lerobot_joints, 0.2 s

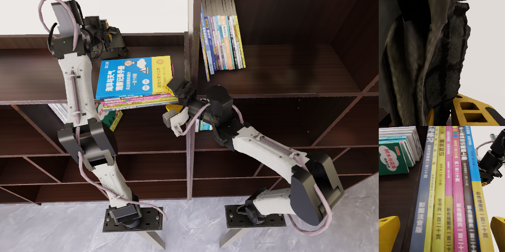R joints 36 73 50 21 -23 -90, 305 77 27, 52 85 -4, 4 2 100, 94. L joints 14 108 127 -42 23 -88, 522 283 131, 92 -17 -35, 36 5 93, 11. Camera -166 19 549, 56 -1 -83, -3 -100 0
{"right_j1.pos": 35.6, "right_j2.pos": 73.5, "right_j3.pos": 49.5, "right_j4.pos": 21.3, "right_j5.pos": -22.5, "right_j6.pos": -90.4, "right_grip.pos": 100, "left_j1.pos": 13.9, "left_j2.pos": 107.5, "left_j3.pos": 126.9, "left_j4.pos": -41.6, "left_j5.pos": 23.4, "left_j6.pos": -87.9, "left_grip.pos": 11}

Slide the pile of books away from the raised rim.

{"right_j1.pos": 35.7, "right_j2.pos": 73.9, "right_j3.pos": 50.3, "right_j4.pos": 21.5, "right_j5.pos": -22.0, "right_j6.pos": -90.3, "right_grip.pos": 100, "left_j1.pos": 11.6, "left_j2.pos": 104.6, "left_j3.pos": 126.9, "left_j4.pos": -40.0, "left_j5.pos": 22.7, "left_j6.pos": -88.3, "left_grip.pos": 5}
